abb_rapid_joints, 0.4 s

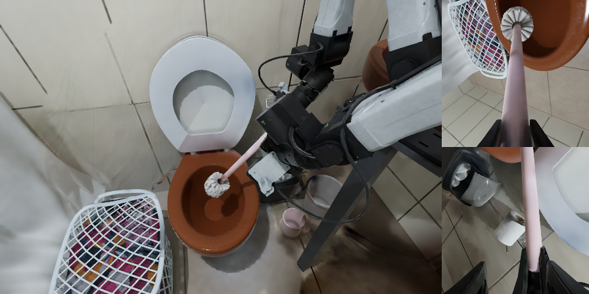R joints 113 154 98 1 31 -96, -146 354 707, 28 66 -70, -42 74 53, 44. L joints 86 128 30 11 -40 26, -94 431 690, -64 8 -76, 66 -46 -60, 21. Camera -438 69 1122, 30 62 -72, 88 -48 -4
T_ROB_R: MoveAbsJ [113.2,153.6,98.1,1.3,31.1,-96.1], vmax, fine, tool0;
T_ROB_R: g_MoveTo 44.5;
T_ROB_L: MoveAbsJ [86.3,128.3,30.3,11.0,-40.0,26.3], vmax, fine, tool0;
T_ROB_L: g_MoveTo 20.6;

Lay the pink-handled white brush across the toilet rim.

T_ROB_R: MoveAbsJ [111.9,157.0,103.7,0.1,29.6,-99.1], vmax, fine, tool0;
T_ROB_R: g_MoveTo 44.0;
T_ROB_L: MoveAbsJ [86.3,128.4,30.3,11.0,-40.1,26.3], vmax, fine, tool0;
T_ROB_L: g_MoveTo 0.0;
